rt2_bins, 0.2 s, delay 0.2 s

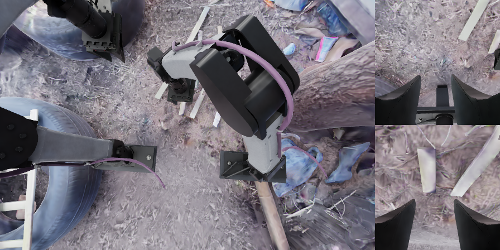R 235 42 58, 7 -10 -99, -8 -99 9, 51. L 312 244 247, 23 -1 -97, -4 -100 0, 41. Camera 45 -15 639, 16 5 -99, 6 -100 -4

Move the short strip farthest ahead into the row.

0 127 127 128 128 128 128 101 122 134 128 128 127 130 135
